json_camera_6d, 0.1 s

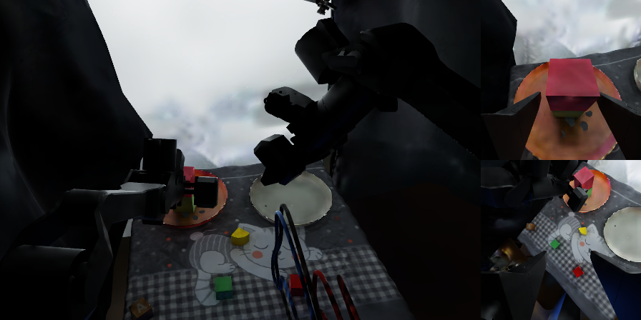R 59 20 570, -50 59 63, 60 -29 75, 55. L -135 61 817, 6 -2 100, 100 5 -6, 72. Camera 624, 0 -79 -61
{"right": {"position": [0.059, 0.020, 0.570], "rotation": [-0.627, -0.752, 0.205, 0.597, -0.295, 0.746], "gripper": 0.055}, "left": {"position": [-0.135, 0.061, 0.817], "rotation": [0.051, -0.998, -0.026, 0.997, 0.053, -0.062], "gripper": 0.072}}

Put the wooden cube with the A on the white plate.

{"right": {"position": [0.059, 0.021, 0.570], "rotation": [-0.627, -0.752, 0.204, 0.596, -0.295, 0.747], "gripper": 0.056}, "left": {"position": [-0.138, 0.050, 0.772], "rotation": [0.051, -0.998, -0.031, 0.997, 0.053, -0.062], "gripper": 0.072}}
